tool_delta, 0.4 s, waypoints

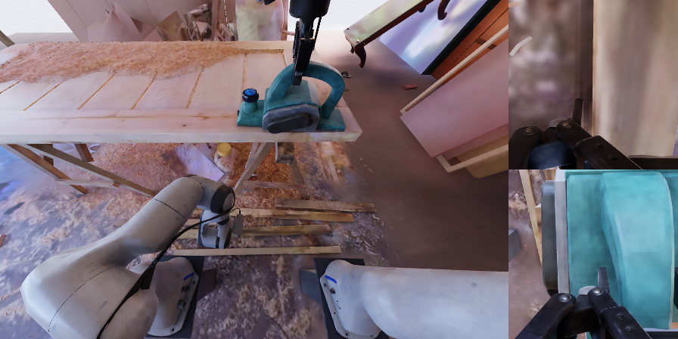R 111 195 419, 3 100 -1, 10 1 99, 49. L -189 1145 169, -4 100 -6, 3 -6 -100, 77. Camera 1158, -1 85 53, 100 1 0

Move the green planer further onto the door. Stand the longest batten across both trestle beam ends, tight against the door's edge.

R503501500499503498451 L499499503501500500444
